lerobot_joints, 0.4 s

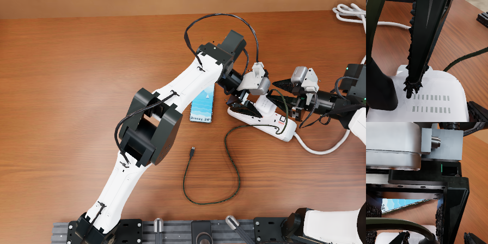R joints -17 92 50 -20 -65 -60, 352 -206 168, 48 80 -36, 86 -51 2, 36. L joints -38 147 125 -53 66 72, 330 -190 120, -46 -79 -40, -87 49 3, 60. Camera 59 24 770, 33 2 -94, -1 -100 -2
{"right_j1.pos": -17.4, "right_j2.pos": 91.9, "right_j3.pos": 50.2, "right_j4.pos": -19.7, "right_j5.pos": -65.4, "right_j6.pos": -59.7, "right_grip.pos": 41, "left_j1.pos": -37.8, "left_j2.pos": 147.0, "left_j3.pos": 125.0, "left_j4.pos": -52.9, "left_j5.pos": 66.0, "left_j6.pos": 71.5, "left_grip.pos": 68}

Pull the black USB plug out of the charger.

{"right_j1.pos": -17.5, "right_j2.pos": 92.2, "right_j3.pos": 48.4, "right_j4.pos": -19.1, "right_j5.pos": -64.0, "right_j6.pos": -58.7, "right_grip.pos": 40, "left_j1.pos": -37.8, "left_j2.pos": 147.0, "left_j3.pos": 125.0, "left_j4.pos": -52.9, "left_j5.pos": 66.0, "left_j6.pos": 71.5, "left_grip.pos": 22}
